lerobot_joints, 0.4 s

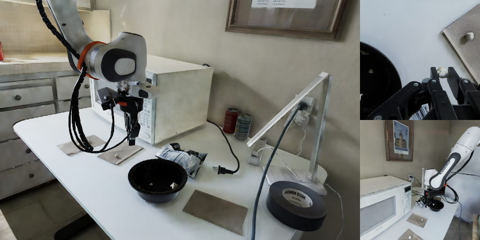R joints -5 11 10 -140 -3 153 31, 483 53 104, 0 1 -100, 41 91 1, 19. Camera 60 -517 471, 71 60 -37, 67 -74 8
{"j1.pos": -5.1, "j2.pos": 11.5, "j3.pos": 10.3, "j4.pos": -140.4, "j5.pos": -3.2, "j6.pos": 153.0, "j7.pos": 31.1, "grip.pos": 22}

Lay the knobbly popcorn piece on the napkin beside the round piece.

{"j1.pos": 2.5, "j2.pos": 19.2, "j3.pos": 8.9, "j4.pos": -131.9, "j5.pos": -7.1, "j6.pos": 151.7, "j7.pos": 47.8, "grip.pos": 22}
